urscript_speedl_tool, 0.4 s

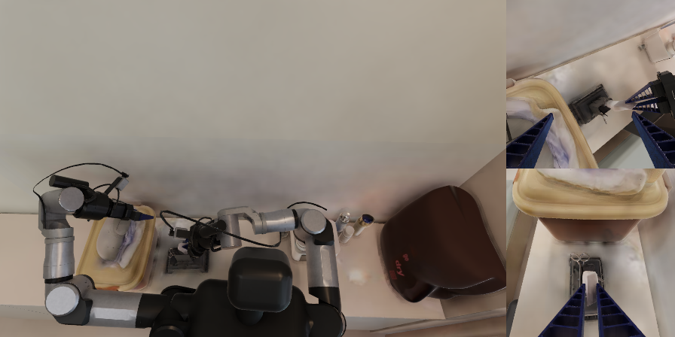R -264 1067 353, -71 70 4, 1 -6 100, 15. L -403 957 431, 53 80 27, 81 -40 -43, 103. Camera 1283, 0 84 55, 100 0 0

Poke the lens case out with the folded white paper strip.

speedl(in_tool([-0.032, -0.001, 0.030, 0.00, 0.00, 0.00]), a=5) # right
rq_move(254) # right
speedl(in_tool([0.000, 0.000, 0.000, 0.00, 0.00, 0.00]), a=5) # left
rq_move(0) # left
